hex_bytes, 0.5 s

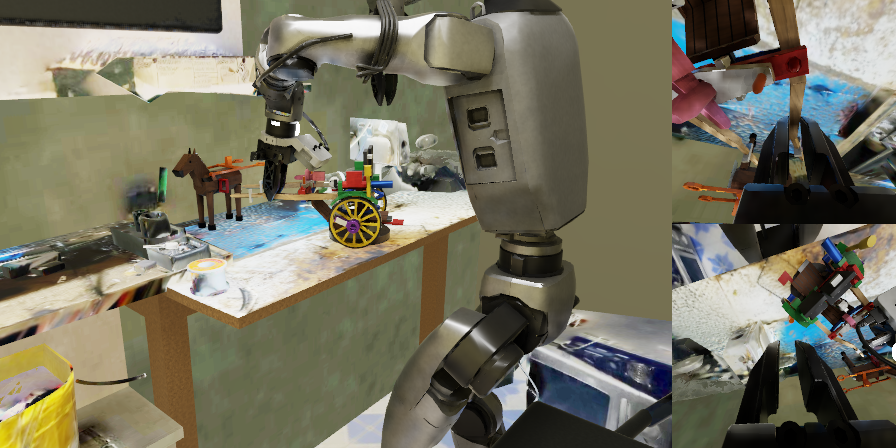R 85 67 985, 3 100 -1, -84 2 -54, 14. L -108 220 907, -16 98 7, -38 1 -93, 10. Camera 302, 0 29 96, 100 0 0

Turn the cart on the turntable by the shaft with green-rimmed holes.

800800800800800800D508B29027D97B28585DEDF4
